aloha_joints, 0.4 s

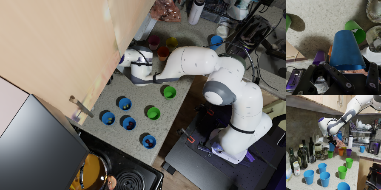R joints -17 31 24 -100 -47 114 124, 636 -77 179, -5 -49 -87, 100 -9 -1, 78. Camera 285 389 1424, 17 -22 -96, -79 -61 0
[-0.305, 0.539, 0.415, -1.752, -0.826, 1.992, 2.167, 0.89]

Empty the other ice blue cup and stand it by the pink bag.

[-0.467, 0.674, 0.536, -1.599, -0.559, 2.130, 1.902, 0.43]
